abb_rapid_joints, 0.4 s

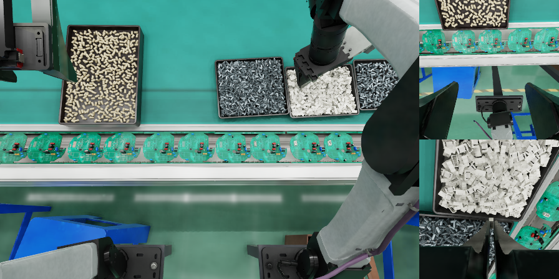R joints 0 117 102 -66 18 68, 416 -235 103, 14 -32 -94, -94 -35 -2, 4. L joints 11 85 109 -88 6 10, 272 250 308, 46 -2 -89, -1 -100 1, 87. Camera 55 6 558, 41 0 -91, 0 -100 0
T_ROB_R: MoveAbsJ [-0.2,117.3,101.6,-65.9,18.5,68.2], vmax, fine, tool0;
T_ROB_R: g_MoveTo 4.5;
T_ROB_L: MoveAbsJ [11.0,85.1,109.3,-87.5,6.1,10.2], vmax, fine, tool0;
T_ROB_L: g_MoveTo 87.0;

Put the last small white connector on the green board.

T_ROB_R: MoveAbsJ [6.6,106.2,92.1,-63.0,13.8,56.6], vmax, fine, tool0;
T_ROB_R: g_MoveTo 2.0;
